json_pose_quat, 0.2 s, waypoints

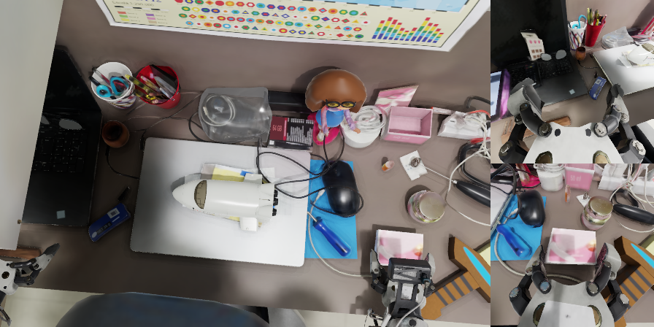R 281 -367 45, 90 -3 -43, 0 -100 7, 102. L 255 351 150, 94 -23 -26, -25 -97 -2, 120. Camera 203 -59 1029, 23 2 -97, 9 -100 0
{"right": {"position": [0.281, -0.367, 0.045], "rotation": [0.032, 0.844, 0.018, 0.535], "gripper": 0.102}, "left": {"position": [0.255, 0.351, 0.150], "rotation": [0.069, 0.788, -0.105, 0.603], "gripper": 0.120}}

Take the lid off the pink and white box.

{"right": {"position": [0.281, -0.367, 0.036], "rotation": [0.031, 0.844, 0.018, 0.535], "gripper": 0.097}}
